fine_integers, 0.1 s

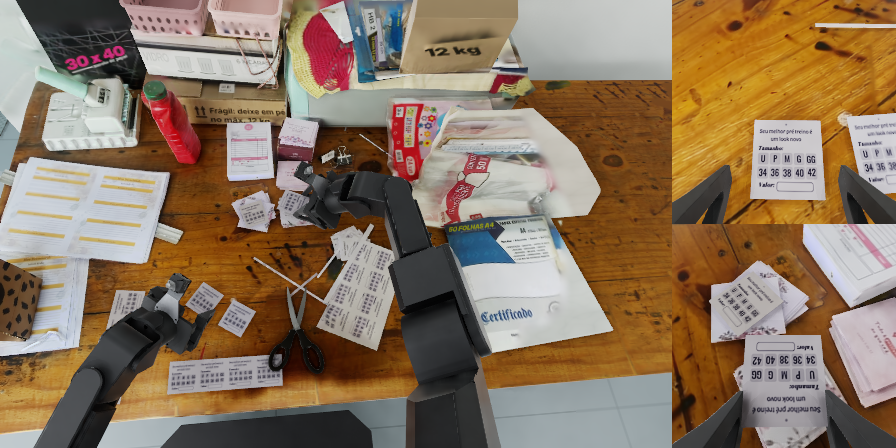R 574 -121 46, 27 65 -71, 92 -39 -1, 49. L 380 93 24, 57 -42 -71, -59 -80 0, 68. Camera 148 -87 821, 44 -12 -89, -9 -99 8
57370,-12141,4600,-21396,-14079,-8743,4914,38031,9329,2381,25656,-8444,10647,6840

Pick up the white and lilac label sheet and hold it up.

57362,-12123,4594,-21390,-14081,-8745,3839,38051,9110,1464,25684,-8464,10525,6978
